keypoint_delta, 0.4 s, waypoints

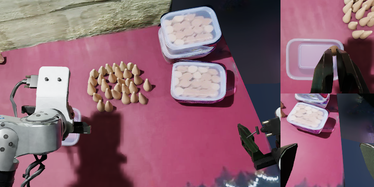R 213 603 185, -21 60 77, 96 -1 27, 82. L -139 664 225, 2 87 50, 100 0 -4, 6. Camera 746, 0 93 37, 100 0 0

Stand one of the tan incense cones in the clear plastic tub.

R500500500 L499534501492500500504500499
